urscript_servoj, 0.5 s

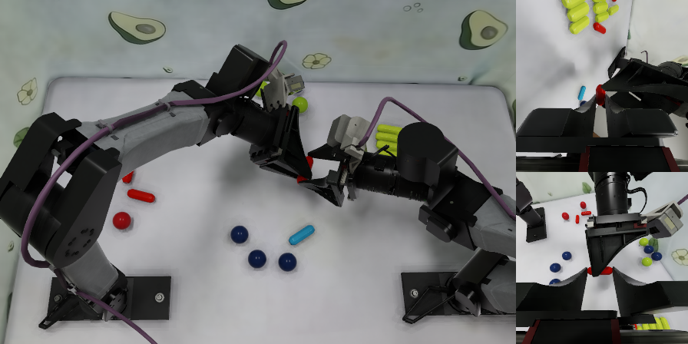R joints 42 64 22 23 -27 -9, 196 -37 124, 32 90 -30, 94 -34 0, 51. L joints -38 102 61 -17 51 -38, 198 -28 109, -21 -82 -53, -16 -51 85, 17. Camera -52 54 819, 33 -1 -94, -1 -100 0
servoj([0.7369, 1.1164, 0.3754, 0.3956, -0.4661, -0.1655]) # right
rq_move(105) # right
servoj([-0.6563, 1.7765, 1.0629, -0.2880, 0.8858, -0.6592]) # left
rq_move(205) # left

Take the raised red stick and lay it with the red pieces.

servoj([0.7368, 1.1164, 0.3754, 0.3952, -0.4650, -0.1669]) # right
rq_move(45) # right
servoj([-0.6563, 1.7765, 1.0606, -0.2821, 0.8851, -0.6595]) # left
rq_move(255) # left
